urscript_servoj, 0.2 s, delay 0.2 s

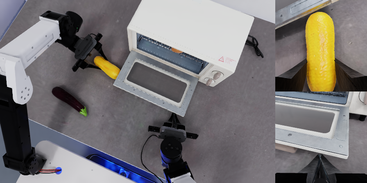R joints 41 108 31 52 25 11, 361 -85 29, 88 21 -43, 24 -97 0, 0. L joints 9 135 105 -66 42 122, 440 253 28, 0 -67 -74, -93 27 -24, 41. Camera 231 1 759, 21 10 -97, 40 -92 -1
servoj([0.7091, 1.8907, 0.5467, 0.9123, 0.4384, 0.1988]) # right
rq_move(255) # right
servoj([0.1625, 2.3624, 1.8272, -1.1452, 0.7299, 2.1304]) # left
rq_move(143) # left

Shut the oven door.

servoj([0.6756, 1.7809, 0.5986, 0.7495, 0.3972, 0.1719]) # right
rq_move(185) # left
